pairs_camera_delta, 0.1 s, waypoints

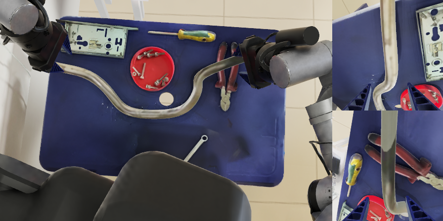R 188 -121 1048, -23 -14 96, 32 92 21, 48. L -263 -128 1048, 14 27 95, 35 -91 20, 49. Camera 1147, 0 -16 -99

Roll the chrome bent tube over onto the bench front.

R: position x=+0 y=-4 z=+5 rotation rx=+0.2 ry=+0.3 rz=-0.5 grip=-1 | L: position x=+0 y=+1 z=+5 rotation rx=-0.6 ry=-0.4 rz=-1.5 grip=-2
